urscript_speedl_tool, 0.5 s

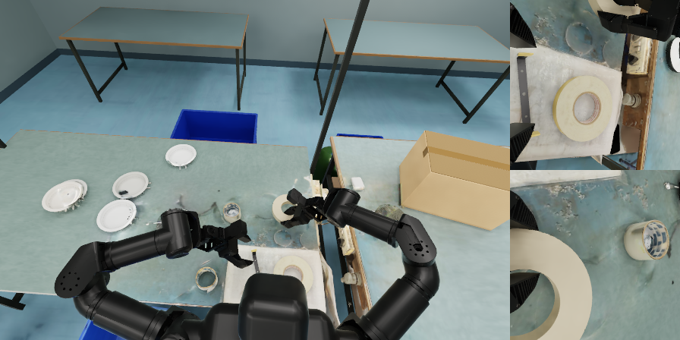R 162 999 557, -53 82 21, 36 0 93, 45. L 6 919 369, 67 74 7, 11 -1 -99, 79. Camera 1087, 2 76 65, 100 -3 0

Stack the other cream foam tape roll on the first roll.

speedl(in_tool([-0.052, -0.113, -0.015, -0.06, 0.01, 0.12]), a=5) # right
rq_move(178) # right
speedl(in_tool([0.000, 0.000, 0.000, 0.00, 0.00, 0.00]), a=5) # left
rq_move(39) # left
